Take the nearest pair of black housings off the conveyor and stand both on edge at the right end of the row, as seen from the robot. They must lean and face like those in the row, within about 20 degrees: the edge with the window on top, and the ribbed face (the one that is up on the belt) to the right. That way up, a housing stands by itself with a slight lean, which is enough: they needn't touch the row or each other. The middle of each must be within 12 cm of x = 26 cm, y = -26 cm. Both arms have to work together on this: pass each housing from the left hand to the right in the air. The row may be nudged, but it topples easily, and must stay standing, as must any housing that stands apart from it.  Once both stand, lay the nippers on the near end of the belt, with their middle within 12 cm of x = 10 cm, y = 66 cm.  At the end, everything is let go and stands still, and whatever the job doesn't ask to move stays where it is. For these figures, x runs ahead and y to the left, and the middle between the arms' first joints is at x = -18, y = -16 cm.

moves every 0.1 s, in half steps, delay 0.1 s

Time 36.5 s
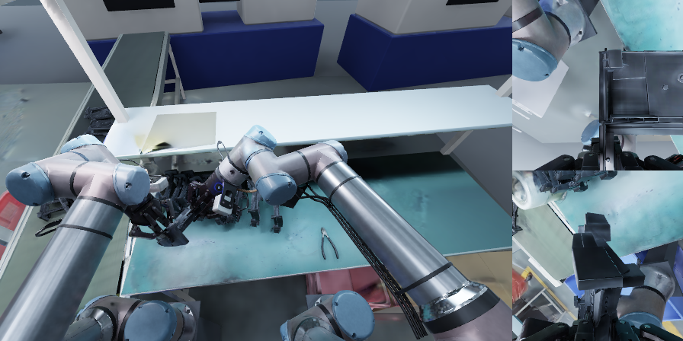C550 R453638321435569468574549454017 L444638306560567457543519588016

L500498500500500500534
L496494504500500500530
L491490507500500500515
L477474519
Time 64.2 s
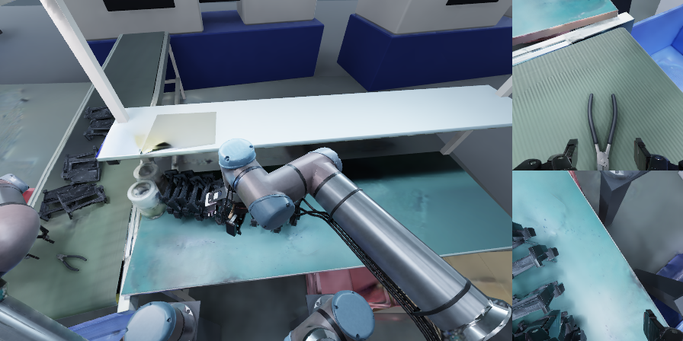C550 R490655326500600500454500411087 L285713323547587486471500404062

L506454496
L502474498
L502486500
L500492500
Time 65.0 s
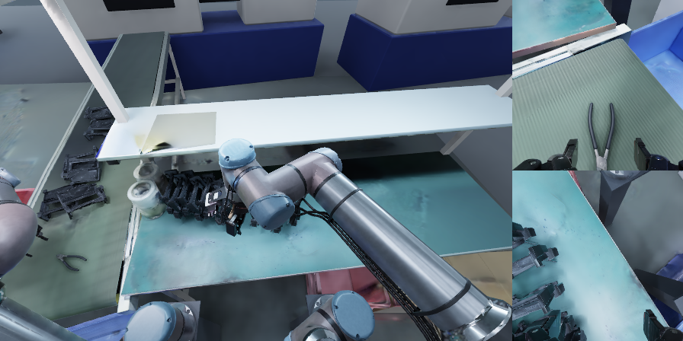C550 R490655326500600500454500411087 L286705322547587486471500404062

hold
hold
hold
hold
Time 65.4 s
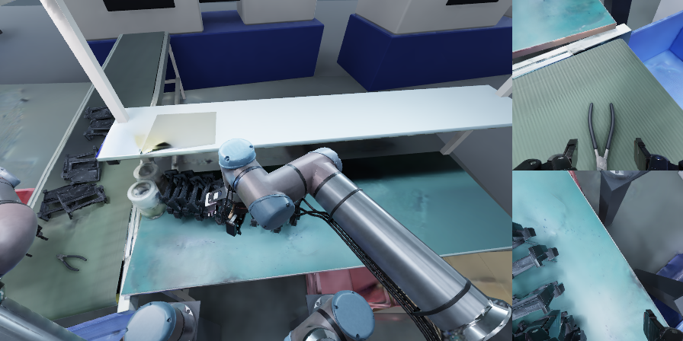C550 R490655326500600500454500411087 L286705322547587486471500404062

hold
hold
hold
hold
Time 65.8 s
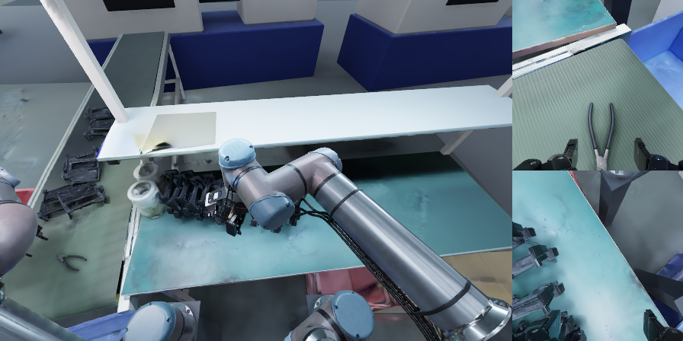C550 R490655326500600500454500411087 L286705322547587486471500404062

hold
hold
hold
hold
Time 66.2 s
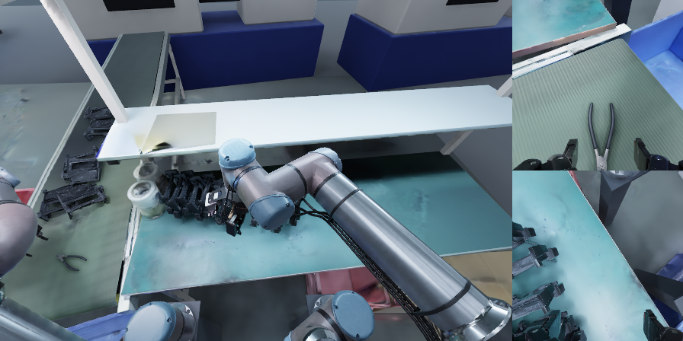C550 R490655326500600500454500411087 L286705322547587486471500404062

done
